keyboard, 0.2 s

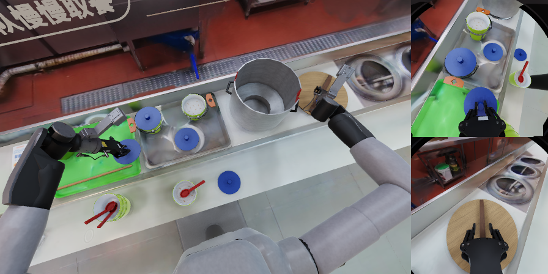R 554 777 507, 46 59 67, 82 0 -57, 40. L -320 745 217, 32 93 17, 62 -7 -78, 19. Camera 845, 0 94 34, 100 0 0

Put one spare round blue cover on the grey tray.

L> d4 f2 w1 e1 x19
